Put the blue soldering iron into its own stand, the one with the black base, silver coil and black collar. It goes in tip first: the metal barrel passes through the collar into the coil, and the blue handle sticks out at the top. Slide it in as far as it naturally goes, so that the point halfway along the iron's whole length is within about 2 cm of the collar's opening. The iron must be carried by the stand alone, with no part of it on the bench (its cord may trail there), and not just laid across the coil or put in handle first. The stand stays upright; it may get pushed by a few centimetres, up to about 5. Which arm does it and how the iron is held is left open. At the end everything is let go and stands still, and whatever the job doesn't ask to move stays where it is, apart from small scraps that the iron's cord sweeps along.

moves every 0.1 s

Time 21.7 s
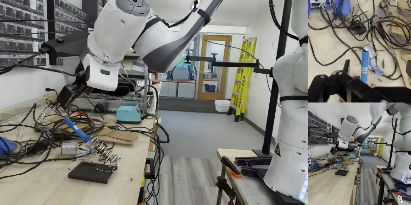C512 R442535401448568552542468585088e572428386

hold
hold
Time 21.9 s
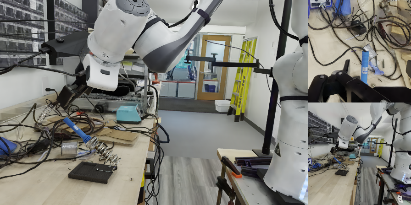C512 R442535401448568552542468585088e572428386

done
